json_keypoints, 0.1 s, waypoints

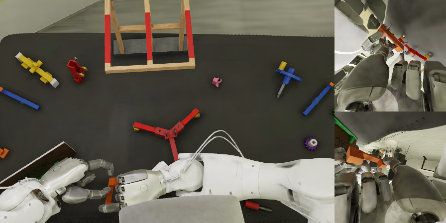R 212 184 108, -24 74 -63, -9 -66 -74, 13, tips -45 -80 194, -43 -99 194, -28 -73 100, -8 -77 94, 10 -85 84. L 278 191 118, -8 -80 -60, 100 -6 -5, 29, tips -50 73 194, -48 111 192, -28 77 99, -7 79 94, 11 85 83. Camera 170 35 1015, 32 1 -95, 2 -100 0
{"right": {"points": [240.9, 95.5, 183.7, 213.6, 195.3, 120.7, 210.5, 173.2, 95.9], "thumb": [-45.3, -80.1, 193.5], "index": [-43.1, -99.4, 193.9], "middle": [-28.2, -73.2, 99.5], "ring": [-8.3, -77.1, 94.0], "little": [10.1, -84.6, 84.0]}, "left": {"points": [287.3, 287.2, 189.2, 302.1, 189.8, 116.4, 253.1, 192.9, 118.9], "thumb": [-49.6, 73.5, 194.2], "index": [-47.9, 110.6, 192.3], "middle": [-28.1, 76.6, 99.1], "ring": [-7.4, 79.0, 93.8], "little": [11.1, 85.4, 83.4]}}

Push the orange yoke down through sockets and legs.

{"right": {"points": [241.5, 95.6, 183.5, 213.1, 190.7, 115.4, 211.4, 177.5, 100.5], "thumb": [-45.6, -79.6, 193.8], "index": [-43.3, -99.9, 194.1], "middle": [-28.3, -73.3, 99.5]}, "left": {"points": [290.4, 303.1, 200.7, 306.7, 205.6, 127.9, 254.6, 209.0, 130.4], "thumb": [-49.2, 74.3, 194.0], "index": [-47.7, 110.1, 192.1]}}
